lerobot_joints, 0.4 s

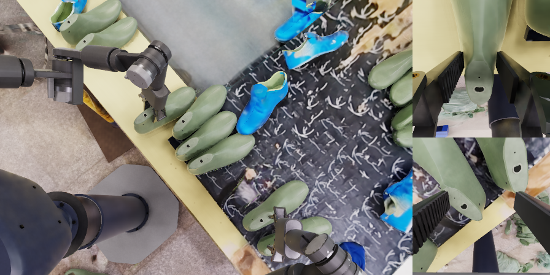R joints -52 69 94 -103 26 145 49, 453 -410 125, -5 3 -100, -71 -70 2, 75. L joints -133 -103 141 -84 -46 126 -68, 409 107 77, -27 1 -96, -4 -100 0, 40. Camera 366 -218 1060, 13 15 -98, 76 -64 0
{"right_j1.pos": -51.7, "right_j2.pos": 68.8, "right_j3.pos": 94.5, "right_j4.pos": -103.3, "right_j5.pos": 25.8, "right_j6.pos": 145.3, "right_j7.pos": 49.4, "right_grip.pos": 100, "left_j1.pos": -133.3, "left_j2.pos": -103.3, "left_j3.pos": 140.6, "left_j4.pos": -83.7, "left_j5.pos": -45.6, "left_j6.pos": 125.7, "left_j7.pos": -68.2, "left_grip.pos": 54}

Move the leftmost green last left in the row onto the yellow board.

{"right_j1.pos": -51.7, "right_j2.pos": 68.8, "right_j3.pos": 94.5, "right_j4.pos": -103.3, "right_j5.pos": 25.8, "right_j6.pos": 145.3, "right_j7.pos": 49.4, "right_grip.pos": 100, "left_j1.pos": -128.0, "left_j2.pos": -87.5, "left_j3.pos": 121.7, "left_j4.pos": -99.6, "left_j5.pos": -44.5, "left_j6.pos": 139.2, "left_j7.pos": -54.0, "left_grip.pos": 0}
